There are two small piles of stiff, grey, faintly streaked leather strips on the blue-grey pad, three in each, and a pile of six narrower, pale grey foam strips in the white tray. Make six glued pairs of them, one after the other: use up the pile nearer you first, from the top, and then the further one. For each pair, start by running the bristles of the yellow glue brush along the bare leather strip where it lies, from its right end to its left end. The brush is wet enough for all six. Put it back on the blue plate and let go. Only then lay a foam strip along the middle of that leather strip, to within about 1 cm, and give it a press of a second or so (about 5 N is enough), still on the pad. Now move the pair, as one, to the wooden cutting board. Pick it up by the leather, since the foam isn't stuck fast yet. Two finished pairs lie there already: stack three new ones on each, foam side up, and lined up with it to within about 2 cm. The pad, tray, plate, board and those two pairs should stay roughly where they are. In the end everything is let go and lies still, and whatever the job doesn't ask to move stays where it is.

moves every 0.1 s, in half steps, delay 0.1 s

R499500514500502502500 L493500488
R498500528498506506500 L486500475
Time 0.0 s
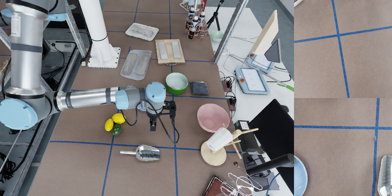C556 R507699349499600510496510401088 L531687728504600493477494403088

R496500570499514514460 L464500440502502500500
R497500608497522520460 L446500407502504502500
R496508653498530528460 L424500371504506502460
R494516687496536536490 L408500341504508502460
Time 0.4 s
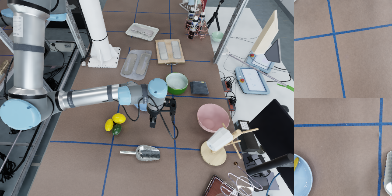C556 R507700358493599509489509401072 L527687720503600494476495403088

R491542711499542540468 L395500320504510502460
R488564725499544544484 L388498309504510502490
R488590727501544544493 L383506303504510502460
R486610727503544544493 L383514301504510502468
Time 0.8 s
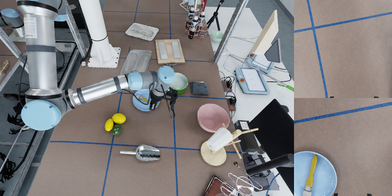C556 R506704379480597511473505404044 L516687701502600495473496404056

R488618699504538538500 L381538299504510502481
R489616673506532534500 L381562299504510502482
R492596627505522524500 L381590299504508500490
R493576585503514516500 L381612299502508500500
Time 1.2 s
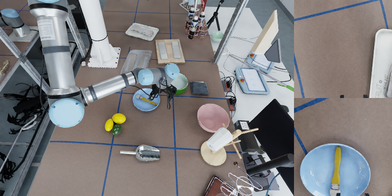C556 R505719406466592518456501410040 L500693674501600498468498405030

R495550550503508510500 L381626301502508500500
R498530528500504504500 L383636303502508502500
R499516516 L395632324502508502500
R501506508 L408626345502508500500
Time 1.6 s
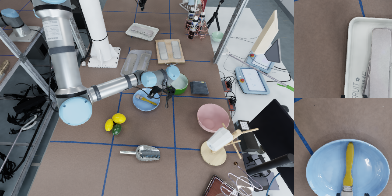C556 R504724411463591519453500412040 L489706654501600499466500406030

R500502504 L433602388
L453582423
L471552454
L484532475
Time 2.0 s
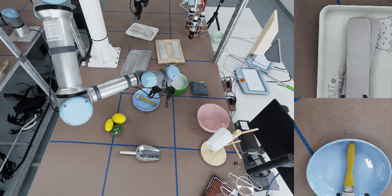C556 R504725412463591519453500412040 L480719639500600500463500407030

L493516486
L498508494
L500504496
hold
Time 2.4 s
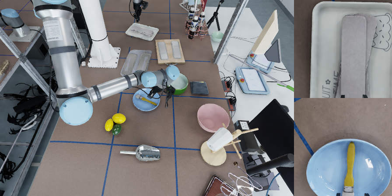C556 R504725412463591519453500412040 L478722637501600500463500407030

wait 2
R506508496
R511514491
R523536483
R532554474
R531574476
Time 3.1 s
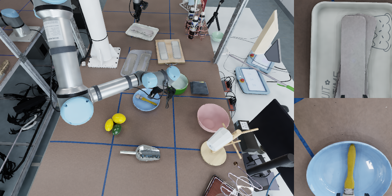C556 R506727411463591519453500412040 L478722637501600500463500407030

R525588478
R515588485
R507584492
R504570494
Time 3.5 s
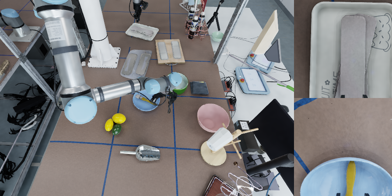C556 R509736409463591519453500412040 L478722637501600500463500407030

R500558496
R500546498
R500536498
R500524498
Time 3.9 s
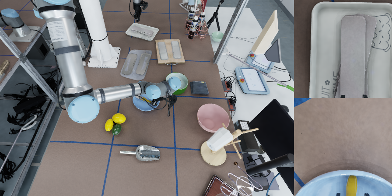C556 R509744408463591519453500412040 L478722637501600500463500407030

R500516498
R500510498
R500506498
hold
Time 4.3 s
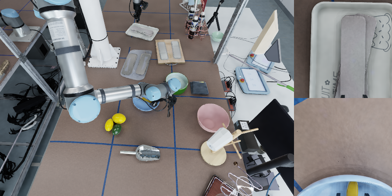C556 R509746408463591519453500412040 L478722637501600500463500407030

hold
hold
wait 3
R500500500500502500466
R500500500500502500466
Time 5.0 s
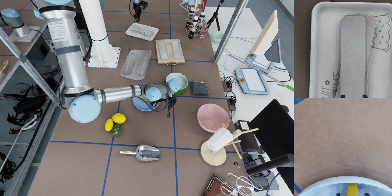C556 R509746408463591519453500412040 L478722637501600500463500407030

R500500500500502500466
hold
R498500500500500502481
R498500500500500502489
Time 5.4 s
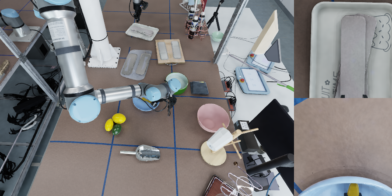C556 R509746408464591520452500412017 L478722637501600500463500407030

R498500498500500502489
R500498500500500500489
hold
hold
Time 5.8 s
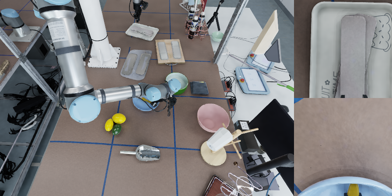C556 R509746408463591520452499412017 L478722637501600500463500407030

R502486500
R502472500
R500438502500498500490
R498408504500496500490
R486382527500482500490
R475366552502470500490
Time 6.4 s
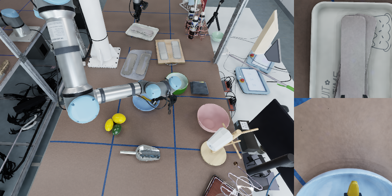C556 R509740409463591519452499412017 L478722637501600500463500407030

R454380591500448498490
R438398626500430496490
R424430659499414492490
R415458680499402486490
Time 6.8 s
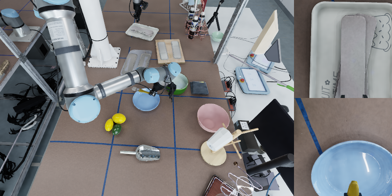C556 R505726418461591512469500405017 L478722637501600500463500407030

R410478690501396480490
R408488696502394476490
R408494700504392474490
R408496702508392471490
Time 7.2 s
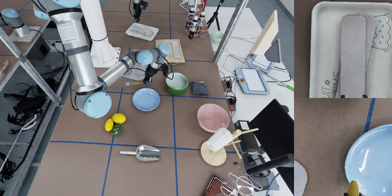C556 R494722440466594496511500401017 L478722637501600500463500407030

R408496702512392473490
R409496704514392473490
R409496706518392475490
R409496706521390477490
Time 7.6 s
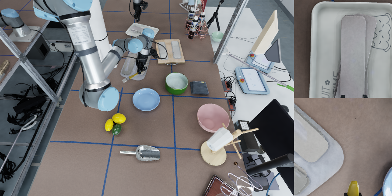C556 R484722464480597488553500415017 L478722637501600500463500407030

R407500708523390481490
R407504708525392482490
R412512692525400486490
R419518677523408489490
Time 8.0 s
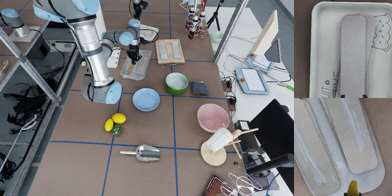C556 R472723492495600492588500452017 L478722637501600500463500407030

R436522636520428493490
R452522603514446495490
R470518564510466497490
R482512537504480498490
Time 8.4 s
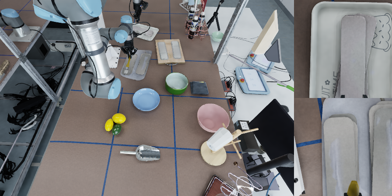C556 R465725506499600499597500476017 L478722637501600500463500407030

R491508521502490498490
R495504510500494498490
R498502506
hold
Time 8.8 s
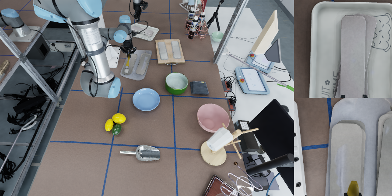C556 R463726510500600500598500482017 L478722637501600500463500407030

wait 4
R497508508
R495516516500502502490
R494526526
R494534534
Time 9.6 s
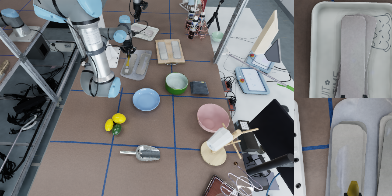C556 R463727511501600500599499483017 L478722637501600500463500407030

R496536528
R497534522
R500530524
R504524530
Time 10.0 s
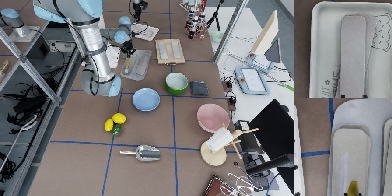C556 R463731514500600500598500482017 L478722637501600500463500407030

R509518552
R512512571
R516508589
R518506599
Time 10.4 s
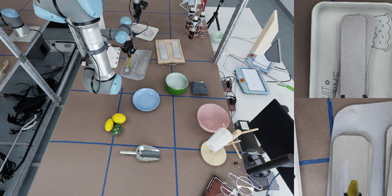C556 R463734520500600500598500482017 L478722637501600500463500407030

R519504605
R521504607
R521502607
R521502609
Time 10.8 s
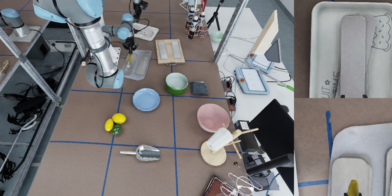C556 R466735532500600500598500482017 L478722637501600500463500407030

R521502609
R521502609
R521502609
R521502609
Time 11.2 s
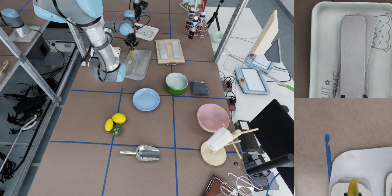C556 R468735545500600500598500482017 L478722637501600500463500407030

R500500500
R500500500
R502498502
R502498504
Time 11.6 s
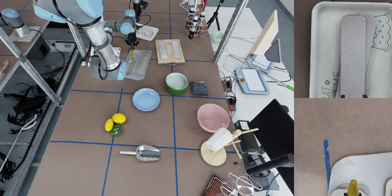C556 R469736546500600499598500482017 L478722637501600500463500407030

R502498504
R502498504
R504498502
hold
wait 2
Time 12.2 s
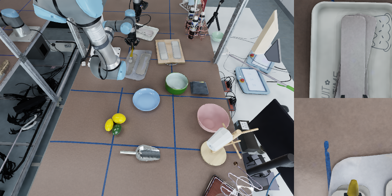C556 R469735547500600500598500482017 L478722637501600500463500407030

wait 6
L500492500
L500482498500502498500
L500460494495512490500
L501440490493522482500
L501420480484540471500
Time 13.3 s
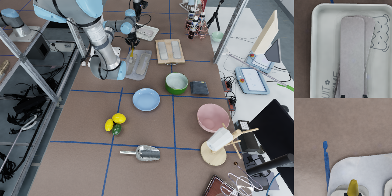C556 R469735547500600500598500482017 L478720636502600500461500408030

L500406470478554461500
L500400464469566454500
L499398458463572448500
L499412456455576449500
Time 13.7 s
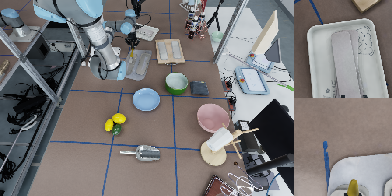C556 R469735547500600500598500482017 L478710633515598489444500417030

L499426454451578451500
L497446454445580455500
L495466456443580459500
L495480458440580464500
